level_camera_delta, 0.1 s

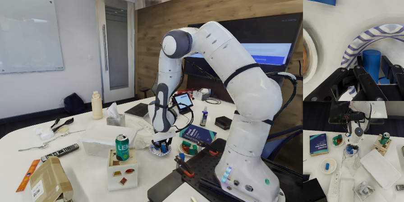R 111 624 809, 25 97 2, -95 25 -17, 35. Camera 650, 1 34 94, 100 -4 0

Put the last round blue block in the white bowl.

R500506504502500501501
